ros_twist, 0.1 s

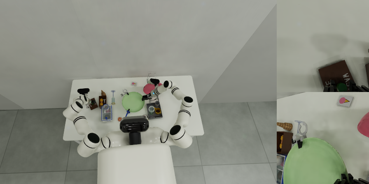R 421 -95 114, 7 56 -82, 15 -82 -55, 5. L 472 373 34, 35 1 -94, 2 -100 0, 33. Camera -187 -10 1438, 46 -3 -89, -9 -100 -1

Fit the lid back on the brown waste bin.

right_twist: {linear: {x: 0.000, y: 0.000, z: 0.000}, angular: {x: 0.00, y: 0.00, z: 0.00}}
right_gripper: {position: 0.000}
left_twist: {linear: {x: 0.004, y: 0.006, z: 0.003}, angular: {x: 0.00, y: 0.00, z: 0.00}}
left_gripper: {position: 0.029}
